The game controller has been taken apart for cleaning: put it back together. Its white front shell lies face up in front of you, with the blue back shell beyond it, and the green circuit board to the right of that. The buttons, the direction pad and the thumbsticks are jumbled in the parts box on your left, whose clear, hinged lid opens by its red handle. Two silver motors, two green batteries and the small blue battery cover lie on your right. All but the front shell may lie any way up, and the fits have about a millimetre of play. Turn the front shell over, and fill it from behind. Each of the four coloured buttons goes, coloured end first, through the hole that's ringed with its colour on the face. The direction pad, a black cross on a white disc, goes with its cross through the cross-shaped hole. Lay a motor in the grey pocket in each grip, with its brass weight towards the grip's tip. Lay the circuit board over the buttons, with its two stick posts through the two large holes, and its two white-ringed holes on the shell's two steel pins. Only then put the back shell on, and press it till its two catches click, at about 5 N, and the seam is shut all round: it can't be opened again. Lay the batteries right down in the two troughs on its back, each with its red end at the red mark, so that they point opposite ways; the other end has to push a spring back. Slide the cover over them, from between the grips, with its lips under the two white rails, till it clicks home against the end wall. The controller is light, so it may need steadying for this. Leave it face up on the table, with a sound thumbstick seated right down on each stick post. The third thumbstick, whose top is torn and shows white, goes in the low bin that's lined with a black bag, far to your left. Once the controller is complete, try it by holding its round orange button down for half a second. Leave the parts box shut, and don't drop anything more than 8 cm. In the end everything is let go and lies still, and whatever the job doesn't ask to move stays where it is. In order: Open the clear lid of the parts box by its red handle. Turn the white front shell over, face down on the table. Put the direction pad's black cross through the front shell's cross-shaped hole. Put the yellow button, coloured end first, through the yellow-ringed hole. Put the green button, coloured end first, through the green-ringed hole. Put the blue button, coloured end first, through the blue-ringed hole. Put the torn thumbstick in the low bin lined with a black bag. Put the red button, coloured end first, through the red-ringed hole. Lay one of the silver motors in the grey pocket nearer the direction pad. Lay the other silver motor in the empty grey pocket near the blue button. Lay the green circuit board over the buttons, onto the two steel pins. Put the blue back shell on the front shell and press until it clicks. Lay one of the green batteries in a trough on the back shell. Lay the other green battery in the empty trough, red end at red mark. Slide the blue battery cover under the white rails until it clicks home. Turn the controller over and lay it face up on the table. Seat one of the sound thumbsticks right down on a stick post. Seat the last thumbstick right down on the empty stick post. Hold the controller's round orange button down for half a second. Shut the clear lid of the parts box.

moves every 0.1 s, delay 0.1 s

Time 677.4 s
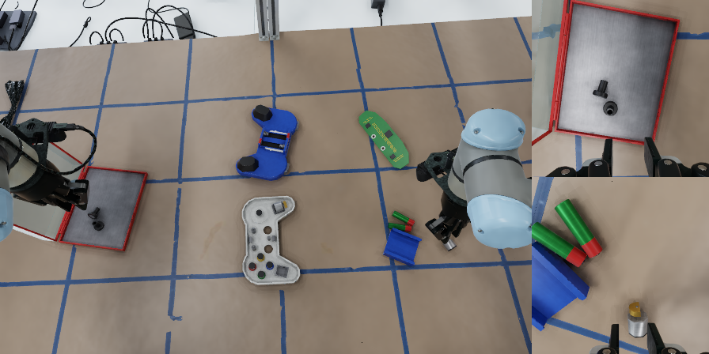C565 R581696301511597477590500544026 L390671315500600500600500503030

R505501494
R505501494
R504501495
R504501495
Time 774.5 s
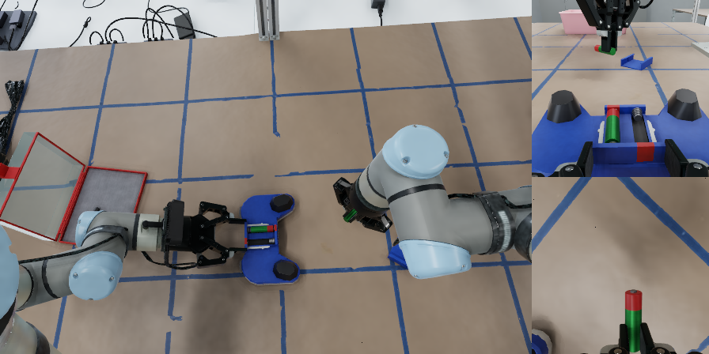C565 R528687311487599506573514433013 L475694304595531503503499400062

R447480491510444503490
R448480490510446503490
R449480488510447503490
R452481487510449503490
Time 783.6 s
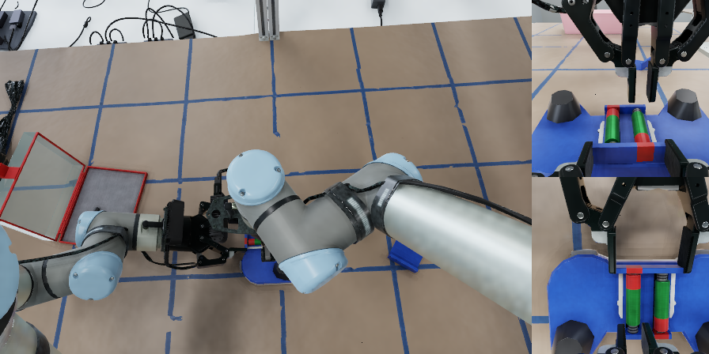C565 R487688300501600500496500600017 L475694304595531503503499400062

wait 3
R501501502
R505500506499498500500
R512498512499496500500
R520496520499494500500
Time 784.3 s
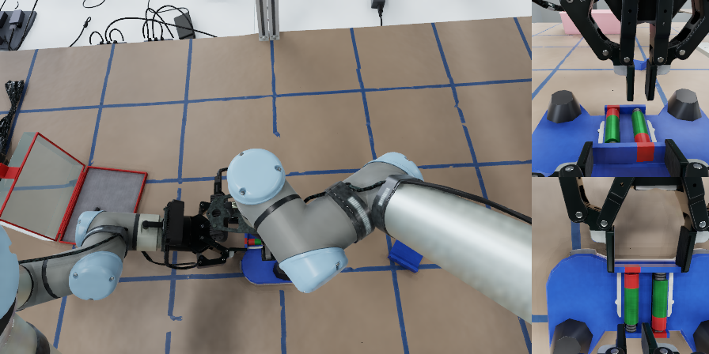C565 R487688301501600501496499600017 L475694304595531503503499400062

R530493527499491500500
R539490535500488501500
R549487541500486501500
R558486546500484501500
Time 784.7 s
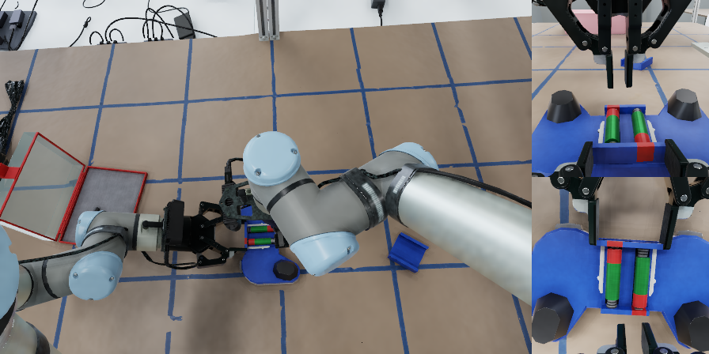C565 R493687307500600500489500599017 L475694304595531503503499400062

R566484548500482500500
R573483550500480500500
R580482549500479500500
R585481548500478500500
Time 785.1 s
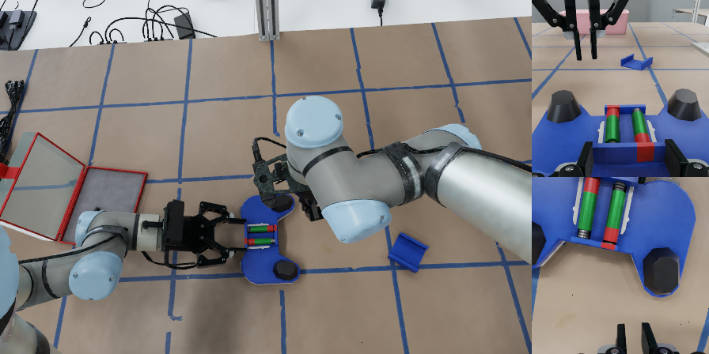C565 R508683319500600500474500597017 L475694304595531503503499400062

R590480545500477500500
R593480541500477500500
R594480536500477500500
R594481531500478500500
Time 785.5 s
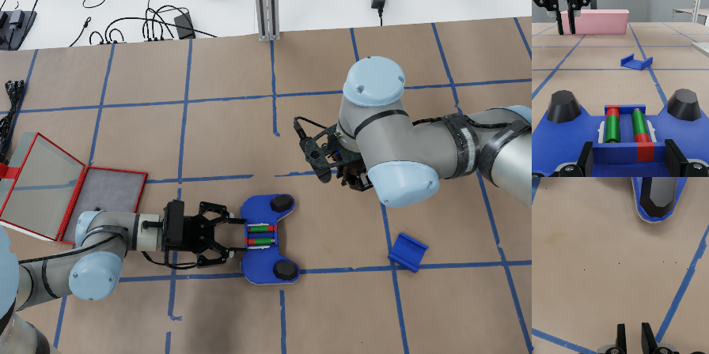C565 R529679330500600500457500590017 L475694304595531503503499400062

R592481526500479500500
R589482521500480500500
R583483516500481500500
R577484512500482500500
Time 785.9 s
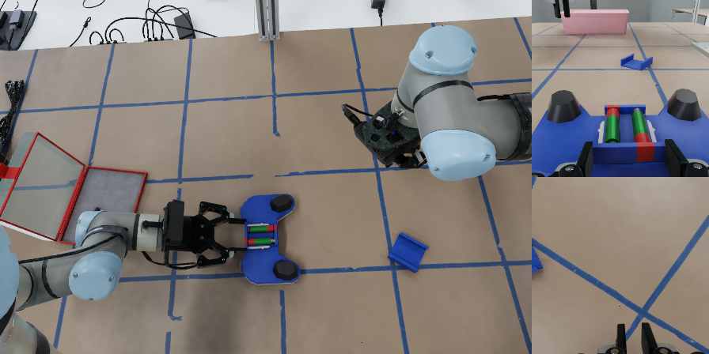C565 R551674337500600500441500581017 L475694304595531503503499400062

R568486508500484500500
R558488505500487500500
R546491503500489500500
R533493502500492500500
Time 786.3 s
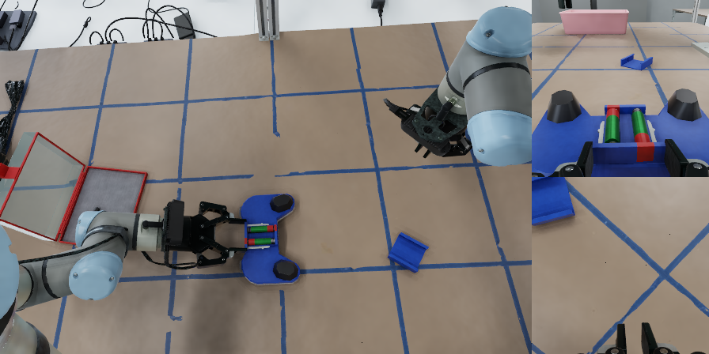C565 R568671340500600500431500572017 L475694304595531503503499400062

R521496501500495500500
R512497500
R506498500
R503499500
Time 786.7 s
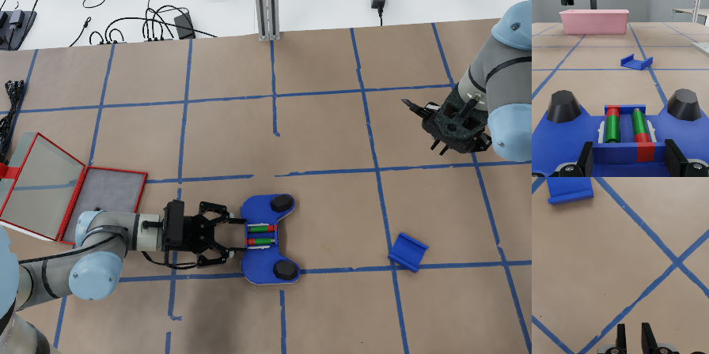C565 R575669340500600500427500568017 L475694304595531503503499400062

hold
hold
hold
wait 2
L500500500500500500514
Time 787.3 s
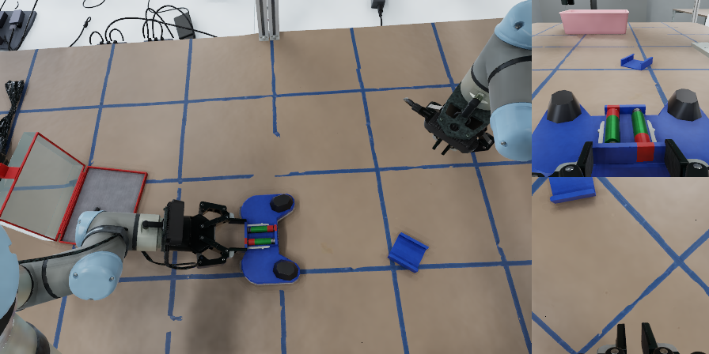C565 R575669340500600500427500568017 L475694304595531503503499400062

L500499500500500500512
L496496500500500500512
L491492500500500500512
L486488500500500500511
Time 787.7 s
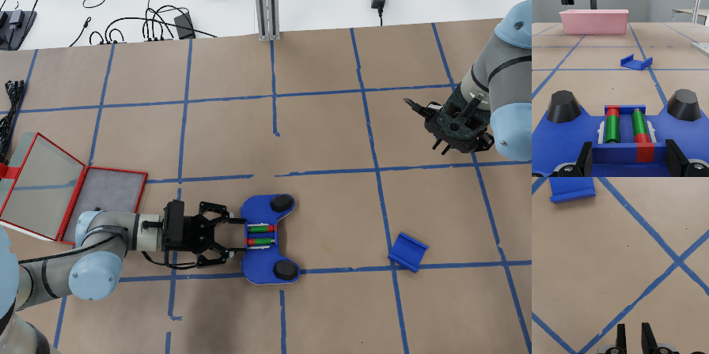C565 R575669340500600500427500568017 L475694303595531502503499400069

L483486500
L485488500
L489485500
L494482501
